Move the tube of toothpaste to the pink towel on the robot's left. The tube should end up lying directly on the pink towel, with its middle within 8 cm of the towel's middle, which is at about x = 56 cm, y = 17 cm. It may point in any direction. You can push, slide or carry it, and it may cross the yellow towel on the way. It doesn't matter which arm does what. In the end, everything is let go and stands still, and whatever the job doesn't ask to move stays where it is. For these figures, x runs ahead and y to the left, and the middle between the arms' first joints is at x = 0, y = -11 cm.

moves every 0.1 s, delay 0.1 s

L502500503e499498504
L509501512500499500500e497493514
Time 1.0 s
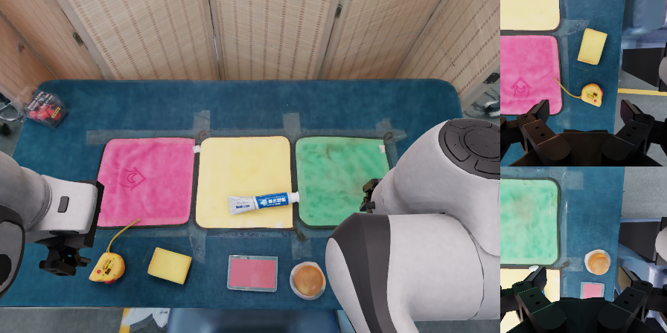C566 R551644281503600498503498400085e551556163 L424641280499600500500500400085e427557162

L520503525500498500500e494487530
L533508538499497500500e493482547
L544512545499496499500e496481560
L553518549500495499500e502484567
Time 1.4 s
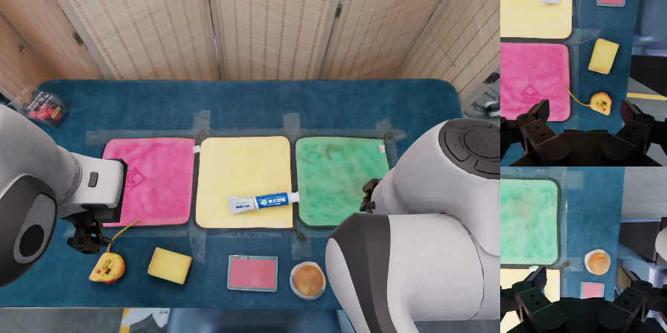C566 R551644281503600498503498400085e551556163 L434643291499600500503500400085e425552174

L563525549500495500500e509490572
L573533547499495500500e517496576
L580541542499494500500e527504577
L580547535500494500500e534512571
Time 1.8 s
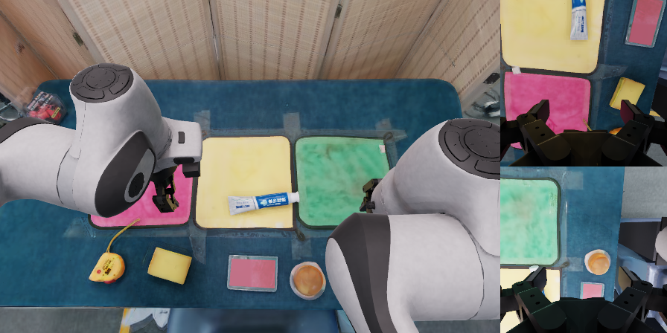C566 R551644281503600498503498400085e551556163 L461655311500600500510500401085e429549203

L580551524500495500500e538518561
L577552515500495500500e540523552
L568550508500496501500e541525541
L554543503500496500500e535523530
